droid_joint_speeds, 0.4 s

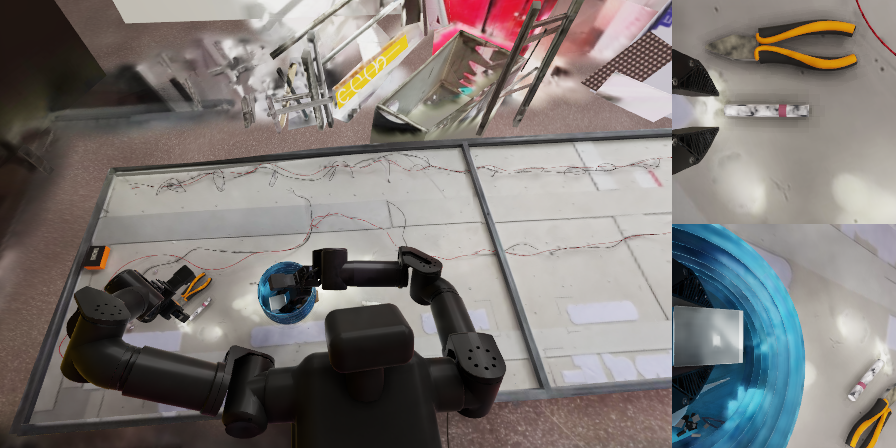R joints -65 -4 89 -90 -37 51 29, 307 233 44, -13 54 -83, 97 22 -1, 48. L joints 23 120 -27 -100 69 20 -26, 278 576 55, 0 0 -100, -67 -75 0, 28. Camera -21 60 1229, 48 -3 -88, -5 -100 1

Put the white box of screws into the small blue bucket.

[0.02, 0.02, 0.02, 0.06, 0.02, -0.04, 0.00, 0.97, 0.00, 0.00, 0.00, 0.00, 0.00, 0.00, 0.00, 0.73]
